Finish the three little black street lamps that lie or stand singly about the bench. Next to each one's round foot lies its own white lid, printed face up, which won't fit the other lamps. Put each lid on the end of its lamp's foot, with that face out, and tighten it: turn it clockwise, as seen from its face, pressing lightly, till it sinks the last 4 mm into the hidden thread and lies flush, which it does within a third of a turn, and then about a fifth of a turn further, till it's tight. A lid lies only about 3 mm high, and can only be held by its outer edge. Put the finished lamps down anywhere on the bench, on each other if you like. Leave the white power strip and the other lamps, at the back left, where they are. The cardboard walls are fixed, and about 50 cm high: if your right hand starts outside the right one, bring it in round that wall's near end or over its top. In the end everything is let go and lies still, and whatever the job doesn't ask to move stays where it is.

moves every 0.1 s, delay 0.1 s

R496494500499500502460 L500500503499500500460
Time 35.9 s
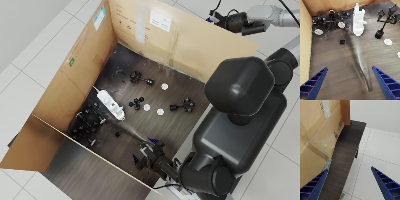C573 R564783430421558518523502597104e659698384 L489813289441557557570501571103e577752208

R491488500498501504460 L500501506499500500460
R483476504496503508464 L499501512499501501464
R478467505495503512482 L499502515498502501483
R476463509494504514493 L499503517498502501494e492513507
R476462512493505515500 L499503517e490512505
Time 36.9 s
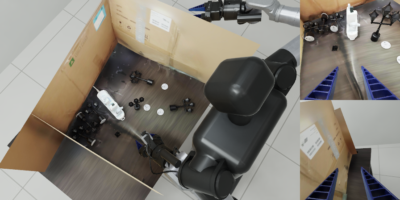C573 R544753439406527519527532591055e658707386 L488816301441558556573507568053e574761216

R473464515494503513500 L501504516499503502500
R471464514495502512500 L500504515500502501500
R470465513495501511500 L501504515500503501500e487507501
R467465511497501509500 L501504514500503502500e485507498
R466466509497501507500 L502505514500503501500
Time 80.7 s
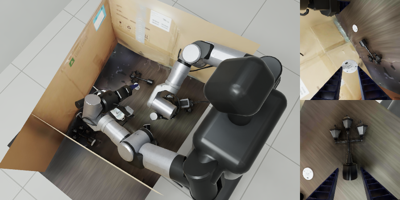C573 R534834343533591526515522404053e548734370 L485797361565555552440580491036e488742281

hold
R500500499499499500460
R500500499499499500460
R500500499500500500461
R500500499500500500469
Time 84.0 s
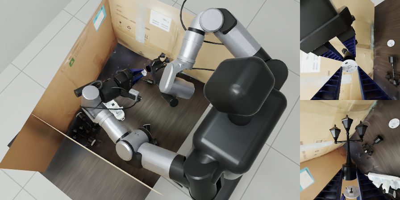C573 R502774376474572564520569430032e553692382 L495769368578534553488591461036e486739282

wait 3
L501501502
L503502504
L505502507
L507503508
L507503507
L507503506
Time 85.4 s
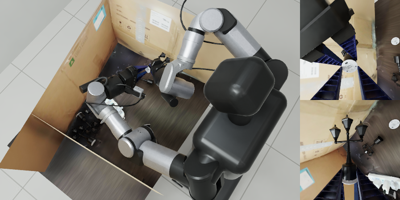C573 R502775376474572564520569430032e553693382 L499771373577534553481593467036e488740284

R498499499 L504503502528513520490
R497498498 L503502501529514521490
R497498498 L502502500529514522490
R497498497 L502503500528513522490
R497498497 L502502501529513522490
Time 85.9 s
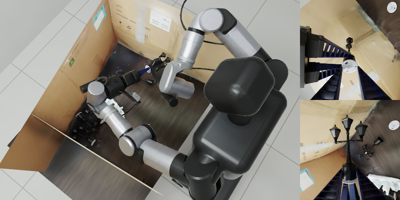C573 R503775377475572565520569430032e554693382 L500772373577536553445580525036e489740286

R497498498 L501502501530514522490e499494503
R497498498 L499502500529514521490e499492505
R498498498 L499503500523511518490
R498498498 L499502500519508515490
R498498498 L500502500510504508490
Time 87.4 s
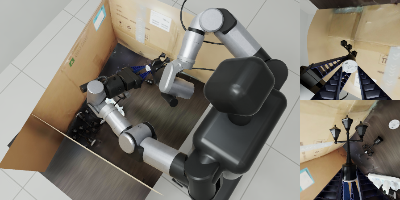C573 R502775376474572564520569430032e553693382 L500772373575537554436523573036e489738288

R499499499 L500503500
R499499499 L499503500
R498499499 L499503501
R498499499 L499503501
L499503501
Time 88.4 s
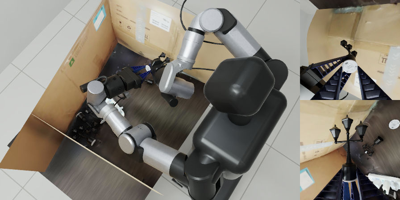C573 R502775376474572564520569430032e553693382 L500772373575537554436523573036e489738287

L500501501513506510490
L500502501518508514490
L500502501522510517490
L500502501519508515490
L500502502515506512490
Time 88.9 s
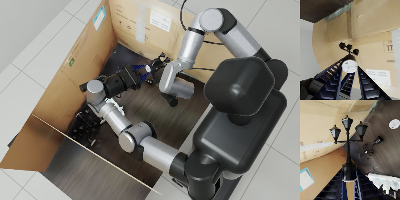C573 R502775376474572564520569431032e553692382 L500772373574538555446484583036e489737289

L500502501509504506490e500498502
L500502501
L500503501
L500502501
L500502501
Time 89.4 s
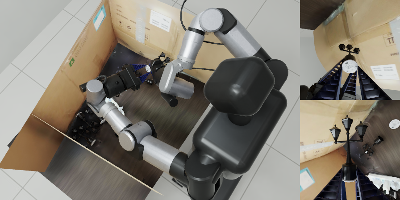C573 R502775376474572565520569431032e553692382 L500772373574537556452471583036e489736289

L500502501
L500502501
L500502501
L500502501
L500502501
L500502501
L500502501
L500502501
L500502501506502506490
L500502501513505511490
L500502501519508514490
L500502502522510517490
L500502502519509515490
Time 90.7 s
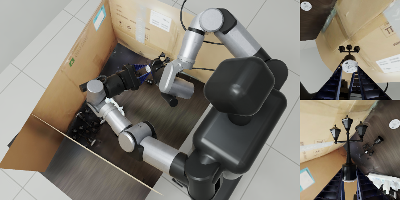C573 R502774376474572565520569431032e553692382 L500772373574537557468445577036e489736289

L500502502516507512490
L500502501508503506490
hold
hold
hold
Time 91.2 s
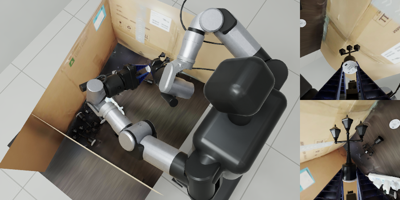C573 R502774376474572565519569431032e553692382 L499772374573536558483428567035e489735290

hold
L500501501500500500519
L500501501500500500519
R502501501 L501500500500500500512
R503502502
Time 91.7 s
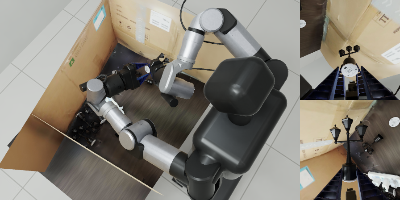C573 R501774375473572564520569430032e553692382 L500772374573536558483428567052e490735290

R502501502
R502501503
R502501503
R507505504 L496499498
R512508506499500498490 L494497496
R518517498497499493490 L493495495500499499500
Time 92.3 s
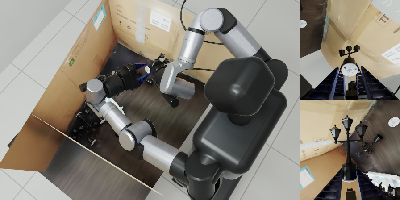C573 R502775375473572563520569430032e553693381 L499772373573537558483428567053e489736289

R521524487495499489490 L493494495500498499500
R520529475494498486490 L496496498500497498500
R516529469493498485490 L499496501500497498500
R515529467492499485490 L502498504500496498500
R515529468492499486490 L503498506500495498500
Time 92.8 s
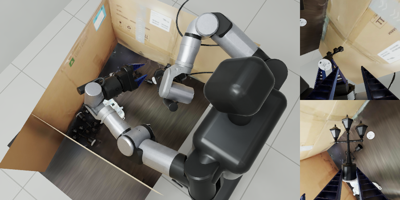C573 R511787364487583554537555425032e550698379 L497770373571535561477429567053e488739285

R517531471492500486490 L507499507500495497500
R520533473492501486490 L509499509501495497500
R523535478492502487490 L512501513501494496500
R526537481493502487490 L515502516500493495500
R528541488495503488490 L519503519500493493500
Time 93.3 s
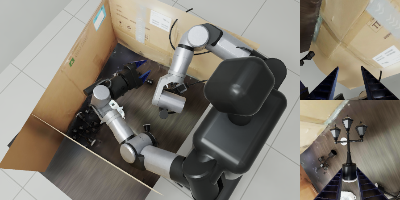C573 R520803349508591541548533418032e546710374 L501771378566531569465432564053e490748279

R528543491496504490490 L522504521501492493500e511518493
R524543496497503492490 L524506522501492493500e513518494
R520543499498502493490e507538499 L525507522501492492500
R515538502499502495490e508536499 L523505521501493492500
R512532500499502497490 L520505518501495494500
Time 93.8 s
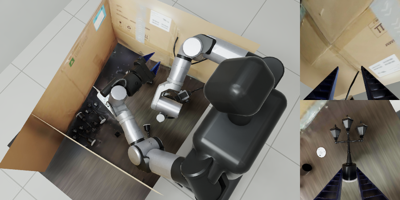C573 R530824345521591534548521415032e547725372 L511773390558522579447437556053e497757277

R507522501 L514503513501496496500
R505515502 L510502508500498497500
R503508503e504511500 L504501503e497498499
R504504502e504509501 Le495497498
R504502501
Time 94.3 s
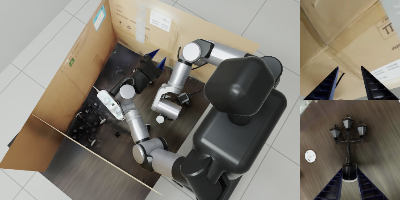C573 R532832344523591533548519415032e548733371 L517774395555518582440440553053e501760278

R503501502
R503501502
R503501502
R503501502
R503501502
R502501502
R502500502
R501500501
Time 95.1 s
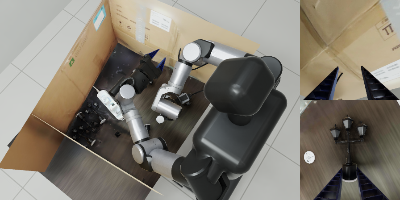C573 R532833345523591533548519414032e549733371 L517774395555518582440440553053e501760278

R501500500
hold
hold
R501500500500500499522
R501500500500500499522
R501501500500500500518
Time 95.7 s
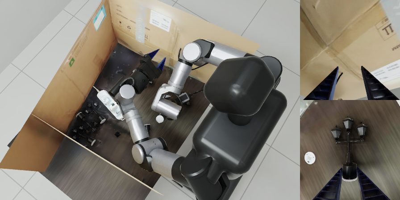C573 R532833345524591534548519414042e549733371 L517774395555518582440440553053e501760278

R501500499
hold
hold
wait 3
R500492501 L498506502498499498500
R500483501 L496512503495498496500
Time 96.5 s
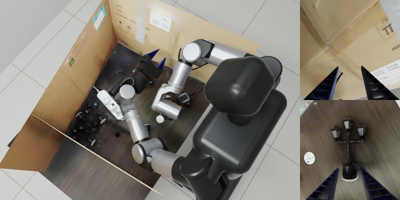C573 R533832345524591534548519414053e549732371 L517775395555518582440440553053e501760278

R498467502502495501500 L493523504489498492500
R498456504503490501500 L492530505484497490500
R497451507504486500500 L492533504479496489500
R497449511505484500500 L494533502477496489500
R497450513506482500500 L496531500476496490500
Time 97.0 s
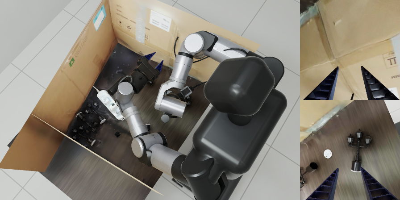C573 R533813348519589542560523424053e548720375 L513788397554531578429468562053e500756284

R497452516506481500500 L497530498476495491500e494481515
R496454518505482500500e504454506 L498528496476494493500e494483512
R496454521504483500500e508450508 L497530493474494495500
R495455525504484500500 L500526493476494497500
R496457525502486500500 L502524492477493499500
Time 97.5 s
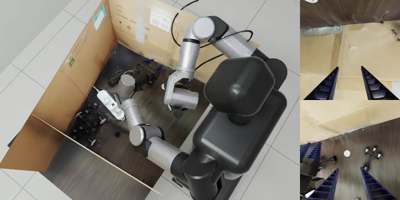C573 R531788358504584554581529449053e551700379 L512803395553556564420508559053e498748291

R495458526500487501500 L504522490478493501500
R495460527500488502500e536464522 L504520490479493503500
R494461527499490502500e539469522 L505519488481493505500
R493462528499491502500 L507517487482494507500
R491463527498491502500 L508516485484494509500
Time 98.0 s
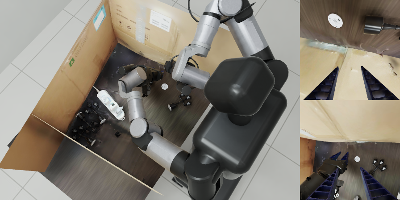C573 R529767373491584553590530469053e567683391 L514815389542579544412526539053e498743295

R490463527497492502500 L510515484485495511500
R488462526498494503500 L512514481486497513500
R487462525499494503500 L512512480487498514500
R486465521499495502500e519500507 L513510481490500515500
R486468519500496502500e511502505 L513509481492501516500e504486511
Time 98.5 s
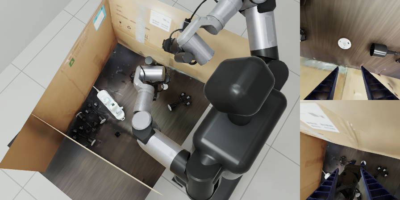C573 R524748387481585549593531482053e585678398 L519822380519595523404513524053e498738298

R490478512 L511505485494502512500e504488510
R493485508 L506503490496502508500
R496492503 L502502496498500504500
R498497500 L502501499
L499500500
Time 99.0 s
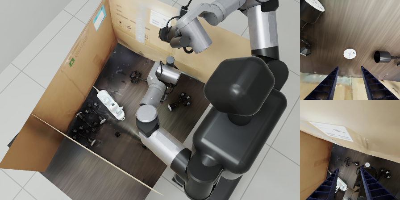C573 R520740393479585549593532484053e588678399 L523825375504599515403500525053e500735302

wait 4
L499504500501500500500
L499509500
L501516499502500499500
L501519501
L501519500501500499500
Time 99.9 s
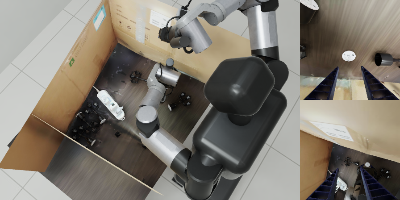C573 R520740392479585549593532484053e588678399 L522829375504598517403499525053e501737301

L501516500502499499500
L501512499
L501509499
L501506500
L501505500
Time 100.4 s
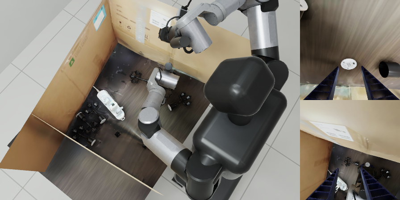C573 R520740392479585549593532485053e588678399 L522835375504598519403500524053e503741300

L501503500
L501502500
L501502500
L502501500
L502501499
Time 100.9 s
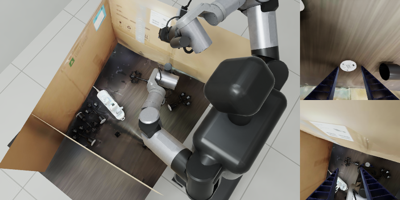C573 R520740392479585549593532485053e588678399 L522836375504598519403500524053e503741300

hold
hold
L501501500500500500478
L501501500500500500478
L500500500500500500488
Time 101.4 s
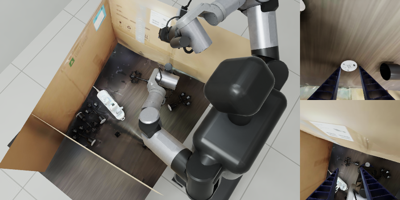C573 R520740392479585549593532485053e588678399 L522836375504598519403500524039e503741300

L500501500500500500495
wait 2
L500501499500500500506
hold
L500498499
L500496499
L500497500
L501498501
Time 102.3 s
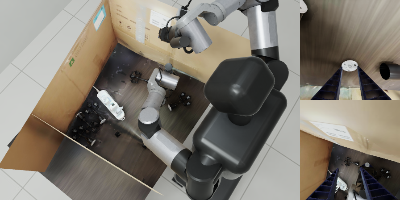C573 R520740392479585549593532485053e587678399 L522836375504598519403500524035e502741300

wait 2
R498506500500498497500 L499492501500501499490
R496512500500496493500 L498485502
R490523503501494487500 L488477507506504500490
R484531504501492483500 L481473510510507500490
R481533505501491482500 L471478514514507500490
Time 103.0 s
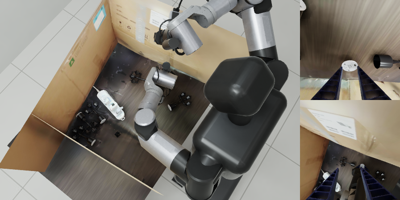C573 R516746392486587548598519494053e580680397 L519829376506597524404499528035e498738297

R480532507501490482500 L469483518517507500490
R479532507500489483500 L466491517518501500490
R480532506500489485500 L468495519518495498490
R482531505500489487500 L476498516517488495490
R483530504499488487500 L480499515515482494490e503527479
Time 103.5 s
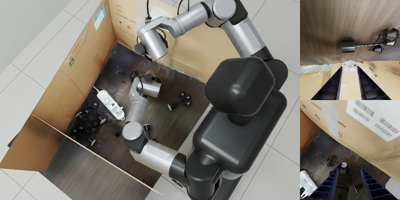C573 R505762394502588547598488517053e561689388 L502822387506585553404490527035e489740286

R487528503498489489500e479513482 L493499511513480491490e510533481
R490526501498491491500e484511484 L500498510512478488490
R491523501498490492500 L504497506511477487490
R492526498497489492500 L506496503511476486490
R495530498496488492500 L508495498512475484490
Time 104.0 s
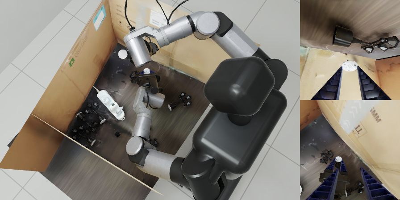C573 R498775394508589545588472539053e551698379 L497820392493570571401505486035e497757275

R495532496495487492500 L509494493513475483490
R498534495494487492500 L509493484514477485490
R499537492494486492500 L508491477515478486490e568539466
R501539491493485493500 L507491467514482489490e570531460
R503540490492484493500 L503490460513485492490
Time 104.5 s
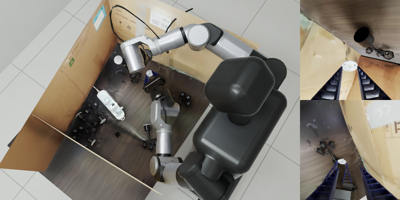C573 R496792389510592538568466564053e546709374 L501815385477553581420537453035e521776260

R505538490493485494500 L500489454510491497490
R506537488493487495500 L499487452509495501490
R507535489493487496500 L495487449506497506490e535495452
R508533490493488496500 L495488448504500508490e531491453
R508529491493489497500 L492489451503500509490
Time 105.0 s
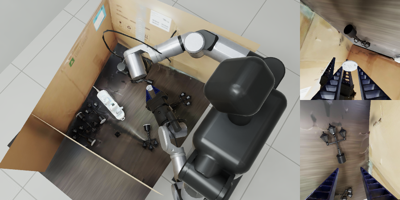C573 R498811383510596527545471585053e546719373 L501809361467539586424543451035e541778236

R507526491494491498500e505519503 L492491455501501510490
R506518494496494498500 L496492469500502508490
R505512494497497499500 L496495479499501506490
R502506498 L498497491
R501503500 L499500497
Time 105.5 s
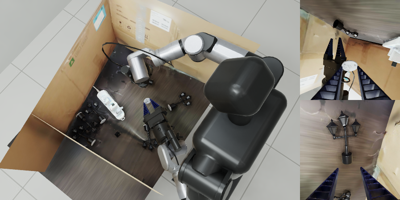C573 R500820379510597521533477592053e547725373 L498805344464533587418533453035e545773220

R501501501
R501501501
R501501501
R501501502
R500501502
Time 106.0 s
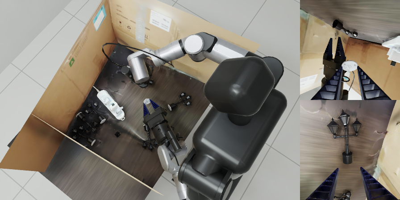C573 R500820379510597521532477592053e547725374 L498805344463533587418533453035e545773220

R500502502
hold
hold
hold
hold
hold
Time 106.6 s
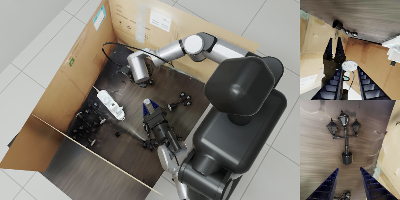C573 R500820379510597521533477592053e548726373 L498805344463533587418533453035e545773220

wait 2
R501505500
R501510501
R503516502
R503520503
R503521502
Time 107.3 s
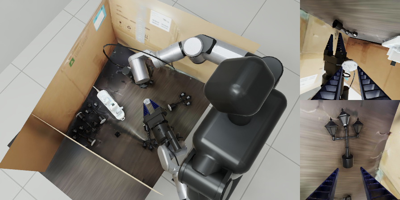C573 R501825380510597521532477592053e548728372 L498805344463533587418533453035e545773220

R502520502
R502515502
R502512502
R500507502
R500504501
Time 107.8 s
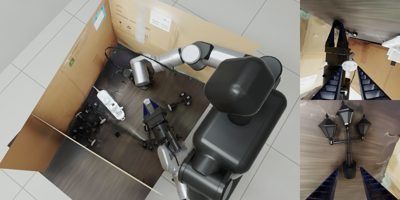C573 R501833380510597521532477592053e547734368 L498805344463533587418533453035e545773220

hold
hold
hold
hold
R500500500500500500460
